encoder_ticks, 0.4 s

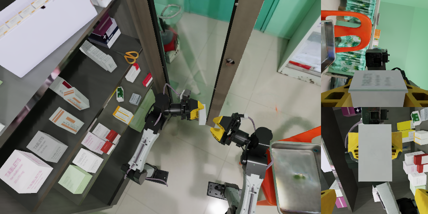R joints 0 66 86 -30 -72 90, 244 -72 475, 30 95 -5, -17 1 -98, 84. L joints -14 82 92 -16 66 -95, 307 -5 463, 18 -98 -5, 18 -1 98, 40. Camera -14 -2 1273, 34 20 -92, 23 -97 -13
2045,2794,3024,1705,1226,3074,84,1887,2975,3092,1869,2796,964,40

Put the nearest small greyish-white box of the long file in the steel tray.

2146,2816,3019,1772,1341,3114,83,1890,2976,3103,1858,2793,970,0
